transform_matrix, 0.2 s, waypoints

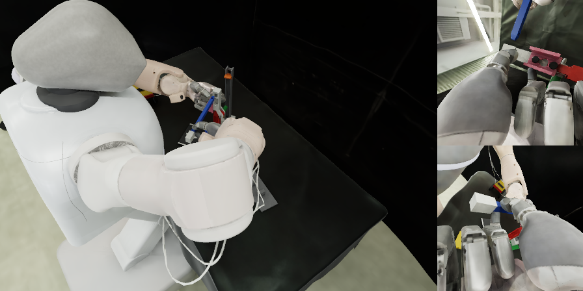R 269 -95 286, -27 96 -9, 5 11 99, 11, tips -41 -87 195, -39 -105 194, -22 -78 97, -3 -80 91, 16 -85 80. L 420 21 240, -31 -86 41, 64 -51 -58, 33, tips -45 76 196, -43 118 196, -25 78 97, -3 80 93, 15 86 83. Camera -18 -594 950, 36 49 -79, 80 -61 -1
right matrix: -0.961 0.054 -0.271 0.269 -0.264 0.109 0.958 -0.095 0.081 0.993 -0.091 0.286; gripper: 0.011; thumb: -0.041 -0.087 0.195; index: -0.039 -0.105 0.194; middle: -0.022 -0.078 0.097; ring: -0.003 -0.080 0.091; little: 0.016 -0.085 0.080
left matrix: -0.707 0.636 -0.308 0.420 -0.082 -0.507 -0.858 0.021 -0.702 -0.581 0.411 0.240; gripper: 0.033; thumb: -0.045 0.076 0.196; index: -0.043 0.118 0.196; middle: -0.025 0.078 0.097; ring: -0.003 0.080 0.093; little: 0.015 0.086 0.083

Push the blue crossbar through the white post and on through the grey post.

right matrix: -0.961 0.053 -0.271 0.271 -0.264 0.113 0.958 -0.095 0.082 0.992 -0.094 0.284; gripper: 0.000
left matrix: -0.707 0.637 -0.308 0.417 -0.082 -0.506 -0.858 0.019 -0.702 -0.582 0.410 0.240; gripper: 0.035; index: -0.043 0.117 0.196
